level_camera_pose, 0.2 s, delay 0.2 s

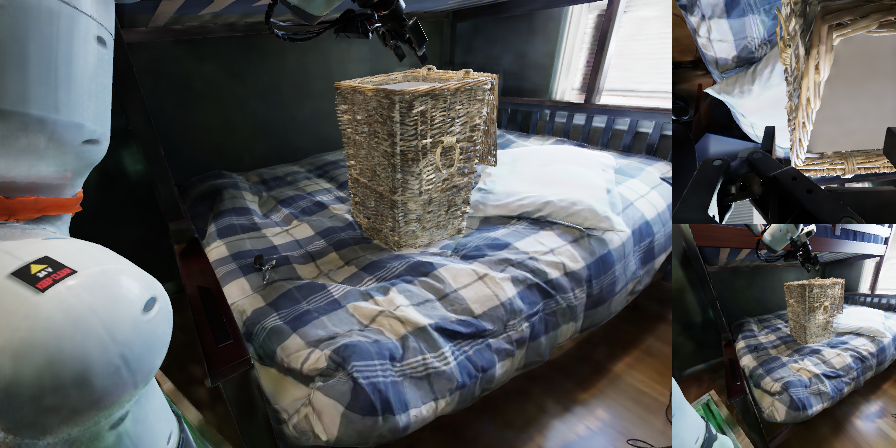R 181 35 880, 51 80 33, -43 -10 90, 80. Camera 573, -4 46 89, 100 10 0
R545509470551580533457490590080

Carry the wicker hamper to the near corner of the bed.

R550518472550580533457490590066
